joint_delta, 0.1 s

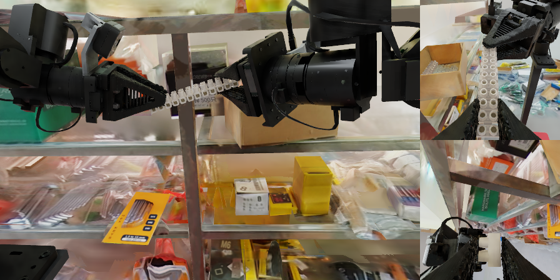R joints 68 75 21 47 20 78, 197 13 145, 67 73 -13, 10 -27 -96, 27. L joints -10 60 16 15 69 32, 189 113 127, 13 -98 -17, -99 -12 -9, 21. Camera -246 -6 227, 93 10 -36, 9 -100 -4

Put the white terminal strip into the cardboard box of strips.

R500500500498500500473 L500500500500500500479
